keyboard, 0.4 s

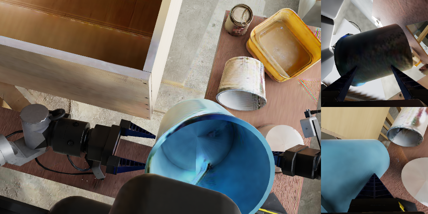R 237 900 92, -78 55 32, 62 74 25, 0. L -28 899 95, 98 6 -20, 11 66 75, 103. Camera 1083, 0 97 22, 100 0 0

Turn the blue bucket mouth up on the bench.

R> a10 f21 s14 L> a10 f21 s13 k15
